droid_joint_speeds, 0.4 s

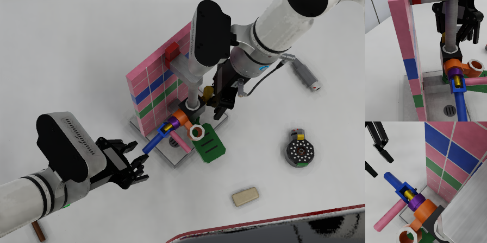R joints 67 97 -140 -48 89 59 -43, 403 -49 130, 6 29 -95, 98 -22 -1, 17. L joints -15 -85 136 95 -67 -23 35, 320 100 129, 40 -59 -70, -85 -52 -4, 22. Camera 100 55 831, 35 -6 -93, -16 -99 0

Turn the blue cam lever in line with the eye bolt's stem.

[0.01, -0.03, 0.00, -0.04, 0.00, 0.02, 0.02, 1.00, 0.00, 0.00, 0.00, 0.00, 0.00, 0.00, 0.00, 0.63]
